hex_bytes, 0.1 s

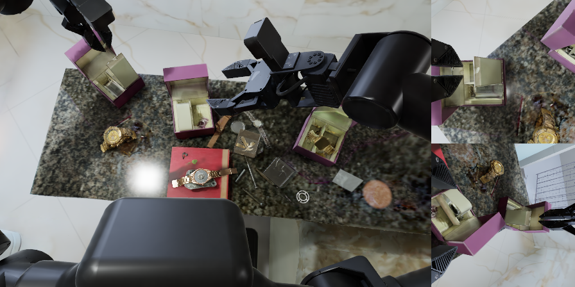R -2 563 303, -71 65 28, 42 6 91, 79. L -290 589 445, 0 100 0, -71 0 -70, 11. Camera 761, -1 96 29, 100 1 0

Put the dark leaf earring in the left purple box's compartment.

7228587B581088C7DF381800800800800800800F21
